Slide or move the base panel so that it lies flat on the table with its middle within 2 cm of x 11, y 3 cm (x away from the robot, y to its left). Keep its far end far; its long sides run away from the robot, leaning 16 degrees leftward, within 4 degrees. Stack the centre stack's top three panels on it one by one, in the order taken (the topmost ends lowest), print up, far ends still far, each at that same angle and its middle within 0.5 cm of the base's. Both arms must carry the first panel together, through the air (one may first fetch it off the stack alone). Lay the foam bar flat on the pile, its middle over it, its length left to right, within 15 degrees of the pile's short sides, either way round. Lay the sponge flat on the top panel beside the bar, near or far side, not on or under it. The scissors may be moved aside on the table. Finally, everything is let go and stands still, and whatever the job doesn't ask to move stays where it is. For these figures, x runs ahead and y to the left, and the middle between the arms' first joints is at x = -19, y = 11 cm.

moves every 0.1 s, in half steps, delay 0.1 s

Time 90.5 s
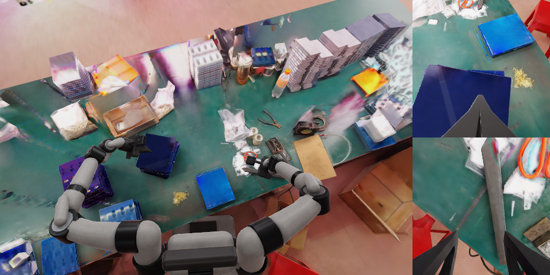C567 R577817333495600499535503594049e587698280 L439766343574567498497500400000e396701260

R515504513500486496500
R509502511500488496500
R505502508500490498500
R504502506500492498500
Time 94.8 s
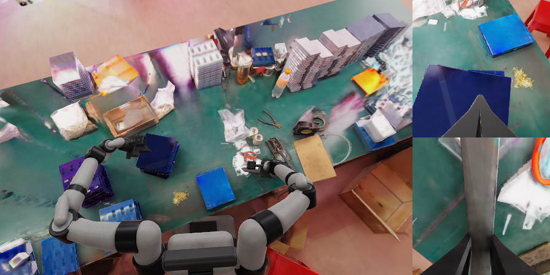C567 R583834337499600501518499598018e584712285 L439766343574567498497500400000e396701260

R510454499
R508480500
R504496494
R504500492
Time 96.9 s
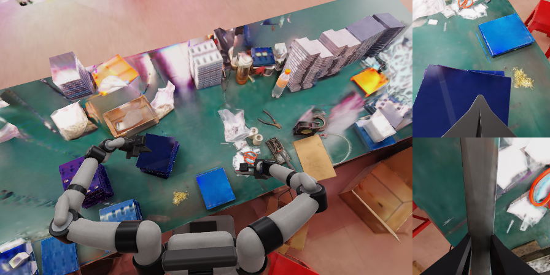C567 R571820331500600499508500600018e586699282 L439766343574567498497500400000e396701260

R427488487502484502490
R425490489502484500504
R429490490504486500500
R429492488504486500490
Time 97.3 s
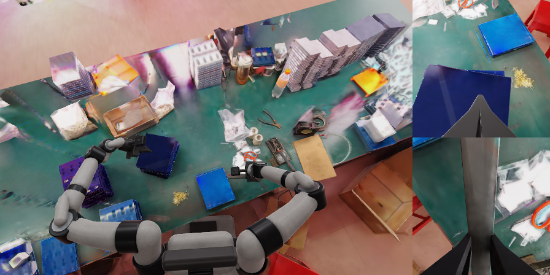C567 R558818327500600499499501600018e584698283 L439766343574567498497500400000e396701260

R429496486502484500490
R427498485502484500504
R427498485502486500500e487516517
R427500483502484502490e485520517
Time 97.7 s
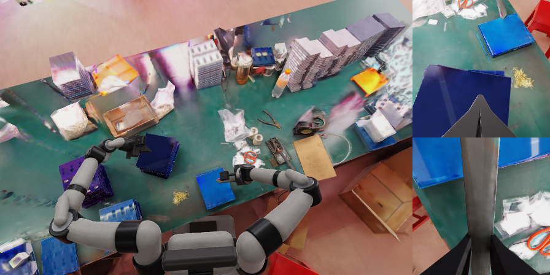C567 R544817323501600500490500599018e581698287 L439766343574567498497500400000e396701260

R423506483502484502490
R425508479500486502504
R421512479502484504500
R425518479502484502490
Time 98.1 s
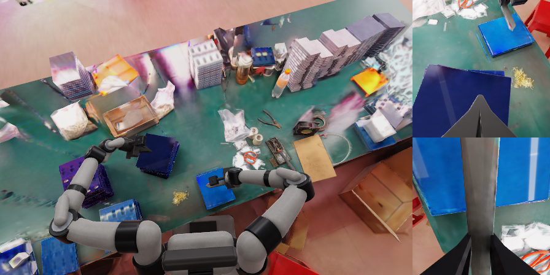C567 R531817320501600500480500598018e576702291 L439766343574567498497500400000e396701260

R427520481502486502490
R431534482500486502504
R439546484500484502500
R462550494502488502490
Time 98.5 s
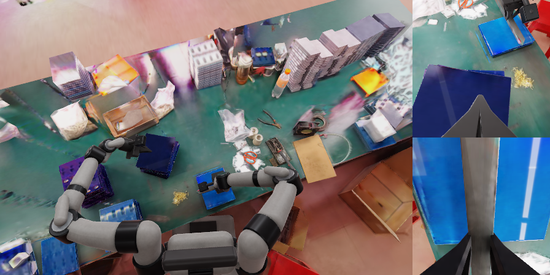C567 R518822315500600499471501596018e570708295 L439766343574567498497500400000e396701260

R482546499502490502490
R496538500502494500504
R496530500
R488520499500498502490
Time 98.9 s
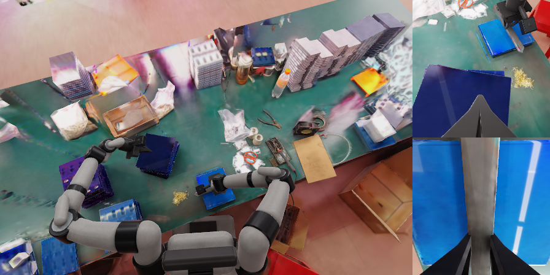C567 R516829315501600500466500594018e566714297 L439766343574567498497500400000e396701260

R492516500
R492510501502500502528
R492506501502500502528
R492504503502498502519
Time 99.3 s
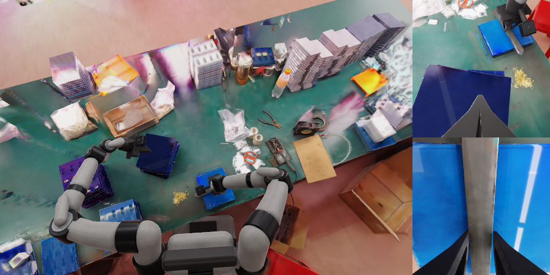C567 R515831314501600499466501594034e566716297 L439766343574567498497500400000e396701260

R492504503
R494502506
R496504504
R496502502
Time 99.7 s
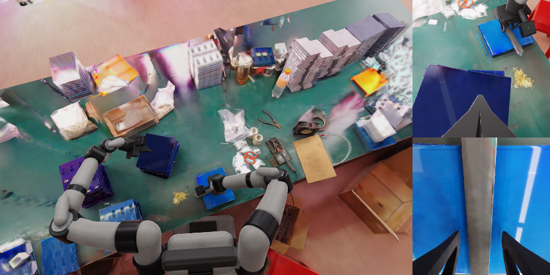C567 R515831315501600500466500594044e566716297 L439766343574567498497500400000e396701260

R496496500
R496490502
R498472502500500502508
R500458502500500500508
R504442504500502500512
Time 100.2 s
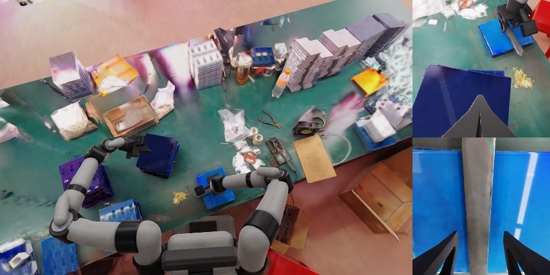C567 R514829315499600500465499594049e566715297 L439766343574567498497500400000e396701260

R508434504500502498509e525454490
R510456503500502498505e519472491
R508482506
R508496504
